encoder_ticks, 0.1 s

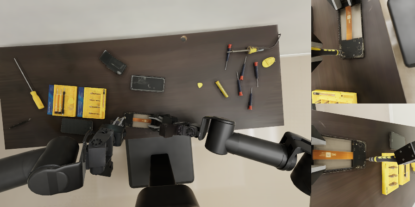R joints -16 -49 74 -117 -19 19 8, 202 24 26, 15 78 -61, 98 -19 0, 34. L joints -55 69 -97 -144 -69 -17 -69, 227 151 120, 32 -11 -94, 24 97 -3, 16. Camera 297 4 714, -1 -1 -100, -9 -100 1
1863,1494,2895,719,1828,2269,2138,34,1424,2833,947,413,1262,1858,1264,16

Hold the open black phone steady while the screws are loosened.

1865,1496,2898,723,1829,2278,2136,35,1362,2855,950,430,1220,1673,1387,0
